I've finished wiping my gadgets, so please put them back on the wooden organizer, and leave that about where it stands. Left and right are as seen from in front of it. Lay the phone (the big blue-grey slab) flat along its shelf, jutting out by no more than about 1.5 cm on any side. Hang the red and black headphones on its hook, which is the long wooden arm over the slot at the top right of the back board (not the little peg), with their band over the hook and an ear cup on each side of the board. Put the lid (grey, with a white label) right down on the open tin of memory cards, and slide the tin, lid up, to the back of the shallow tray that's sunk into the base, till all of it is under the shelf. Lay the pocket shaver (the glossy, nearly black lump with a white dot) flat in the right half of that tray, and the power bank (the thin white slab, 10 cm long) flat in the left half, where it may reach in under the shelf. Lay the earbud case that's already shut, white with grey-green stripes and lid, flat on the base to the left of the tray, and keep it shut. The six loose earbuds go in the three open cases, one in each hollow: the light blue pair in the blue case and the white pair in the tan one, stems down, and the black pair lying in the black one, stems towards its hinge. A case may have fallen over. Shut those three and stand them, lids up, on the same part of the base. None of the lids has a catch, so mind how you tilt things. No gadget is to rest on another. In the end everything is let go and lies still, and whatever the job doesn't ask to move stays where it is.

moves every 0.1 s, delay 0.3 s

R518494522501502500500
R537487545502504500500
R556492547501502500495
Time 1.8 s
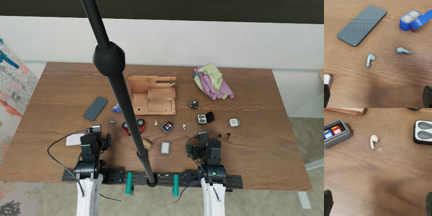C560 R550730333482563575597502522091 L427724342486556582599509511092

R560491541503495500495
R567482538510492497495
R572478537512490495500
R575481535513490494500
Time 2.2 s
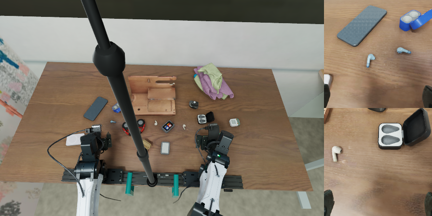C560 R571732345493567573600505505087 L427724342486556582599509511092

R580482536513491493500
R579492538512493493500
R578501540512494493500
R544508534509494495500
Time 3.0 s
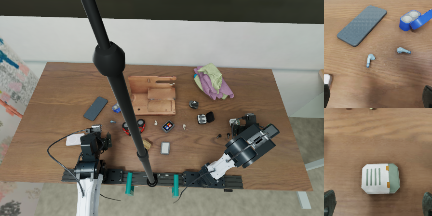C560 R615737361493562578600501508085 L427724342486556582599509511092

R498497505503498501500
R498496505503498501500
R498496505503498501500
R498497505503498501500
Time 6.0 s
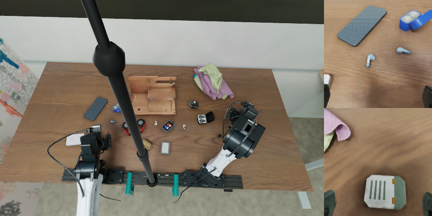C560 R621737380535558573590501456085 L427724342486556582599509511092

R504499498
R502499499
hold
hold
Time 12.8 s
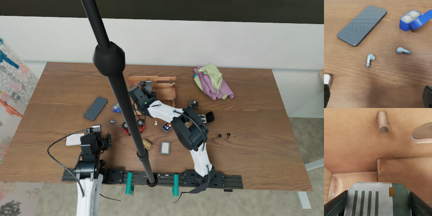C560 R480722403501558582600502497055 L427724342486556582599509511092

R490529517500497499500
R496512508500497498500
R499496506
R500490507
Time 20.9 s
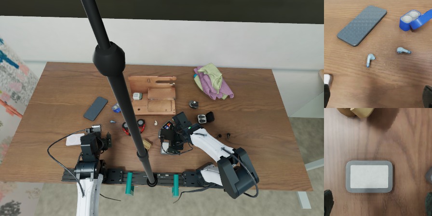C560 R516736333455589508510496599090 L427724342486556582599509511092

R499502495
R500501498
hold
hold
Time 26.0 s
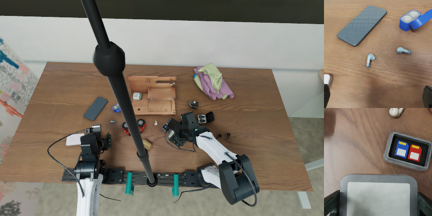C560 R524735346458584534556495583069 L427724342486556582599509511092

R493500507
R496493510503502501500
R496492510503502501500
R496492510503501501500
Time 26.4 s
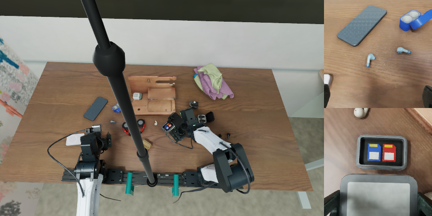C560 R525738352464586536569498572069 L427724342486556582599509511092

R497493508503501501500
R499496504
hold
hold
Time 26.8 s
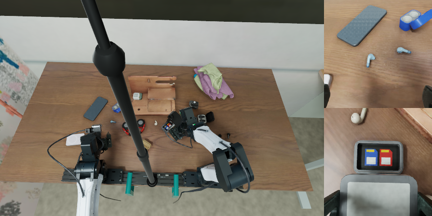C560 R524736355464585539570497571069 L427724342486556582599509511092

hold
R490502509
R482504516
R485505514
R488507511
R489506511
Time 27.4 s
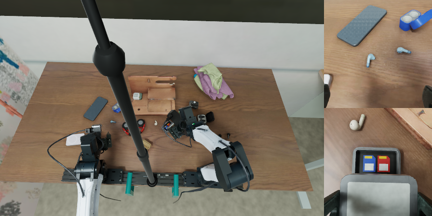C560 R522736357463584540570496571069 L427724342486556582599509511092

R488506512
R491505509
R494504506
R498506502498501499500
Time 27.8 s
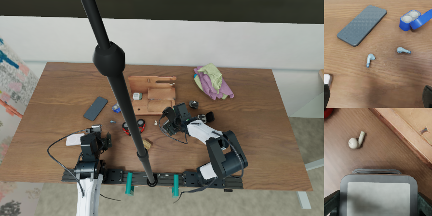C560 R516737362463584540570497572069 L427724342486556582599509511092

R501508499497501499500
R502509498497501499500
R502510497497500498500
R502511497497500498500
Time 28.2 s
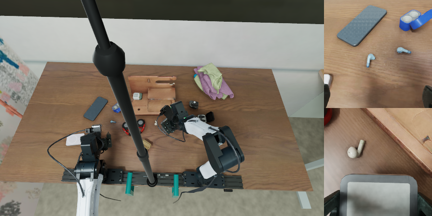C560 R515738364463584539570497571069 L427724342486556582599509511092

R502511497497500498500
R502508498
R501505498
R501503499
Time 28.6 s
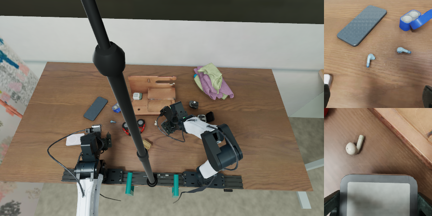C560 R515741363465586537570498571069 L427724342486556582599509511092

R501503499
R501503499
R501503499
R501503499
R501502499
hold
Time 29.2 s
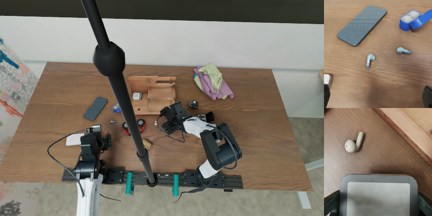C560 R515742363465586536570499571069 L427724342486556582599509511092

hold
R501504498
R502506497498500499500
R503509496497500498500
R503510495496500498500
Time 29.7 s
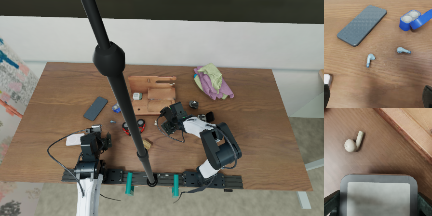C560 R515742363465586536570499571069 L427724342486556582599509511092

R503508495497500498500
R502506495
R502506496498500499500
R502507495497500499500
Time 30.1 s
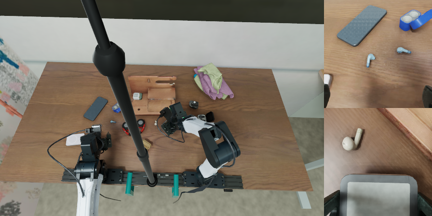C560 R515744363466587535570499571069 L427724342486556582599509511092

R502506495497500499500
R502506495
R502506495
R502506496
R503506496
R503506495
R503506495
R503506495
R503506495
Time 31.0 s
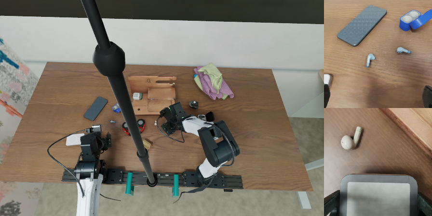C560 R516745363466588534570499571069 L427724342486556582599509511092

R503506495
R503506495
R503506495
R503506495
R503490496499500499500
R503475496500500500500
R516469490502501502500
R526465487506502504500
R532469479510501506500
R533480468511499507500
R508488486509496506500
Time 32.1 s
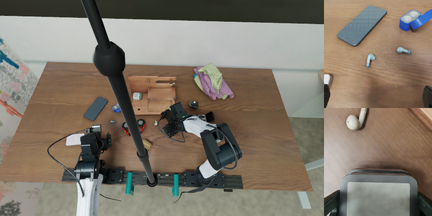C560 R520742358470591529571502570069 L427724342486556582599509511092

R483491509508494504500
R479494514505495503500
R486491511504497503500
R492485511506499504500
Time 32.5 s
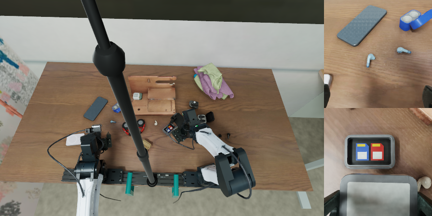C560 R527738352467587537572498569069 L427724342486556582599509511092

R492484511506499504500
R493485510505499504500
R493485510505499504500
R494487508505499503500
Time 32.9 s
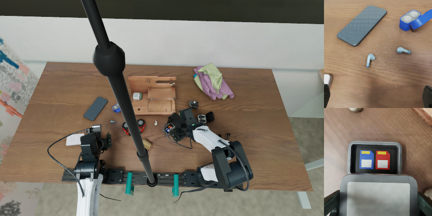C560 R526739352467588535571499571069 L427724342486556582599509511092

R496491504503499503500
R497493501
R497494501
R498496501
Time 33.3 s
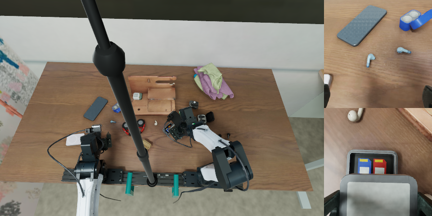C560 R525737354465586538571498571070 L427724342486556582599509511092

R500498501
hold
hold
hold
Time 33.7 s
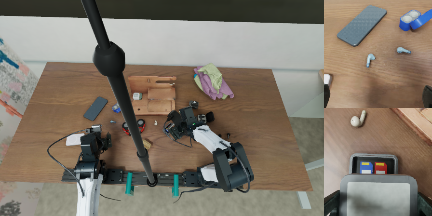C560 R524736355464585539570498571070 L427724342486556582599509511092

hold
R515501483499502499500
R530501467499504500500
R516505478499502499500
R494512498498499498500
R489517503496498497500
R496512501496500497500
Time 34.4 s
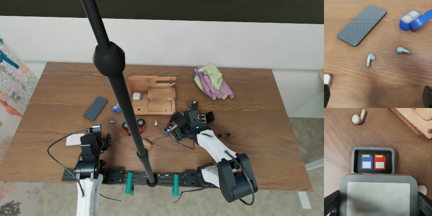C560 R528731350463582543573496569070 L427724342486556582599509511092

R502506501498502498500
R503506501498502498500
R503507500498502497500
R503507500498502497500
